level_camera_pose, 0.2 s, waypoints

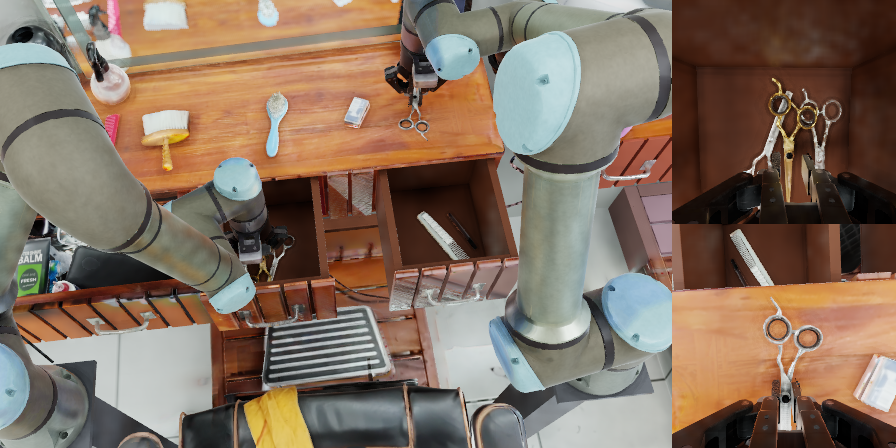R 139 1082 827, 1 100 -1, -100 1 -5, 13. L -188 1259 563, 0 100 0, -99 0 -11, 24. Camera 1334, -2 89 45, 100 2 0
R535770457501600499400501495013 L453815391500600500401500489024

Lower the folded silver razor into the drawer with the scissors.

R524761448501600500401501486000 L453796391500600500401500489024
